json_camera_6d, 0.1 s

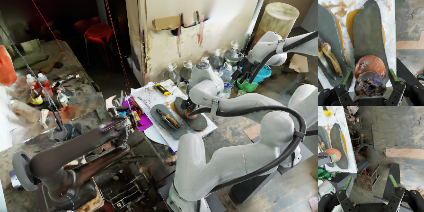R 457 -133 1378, -39 68 62, 80 -8 59, 90. L 194 18 1373, -5 63 78, 88 -33 33, 90. Camera 1173, 1 -62 -78
{"right": {"position": [0.457, -0.133, 1.378], "rotation": [-0.453, -0.730, 0.512, 0.802, -0.083, 0.591], "gripper": 0.090}, "left": {"position": [0.194, 0.018, 1.373], "rotation": [-0.466, -0.702, 0.538, 0.883, -0.334, 0.329], "gripper": 0.090}}

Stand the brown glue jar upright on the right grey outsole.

{"right": {"position": [0.457, -0.133, 1.378], "rotation": [-0.454, -0.730, 0.511, 0.801, -0.083, 0.592], "gripper": 0.091}, "left": {"position": [0.195, 0.001, 1.345], "rotation": [-0.467, -0.696, 0.546, 0.883, -0.332, 0.332], "gripper": 0.091}}
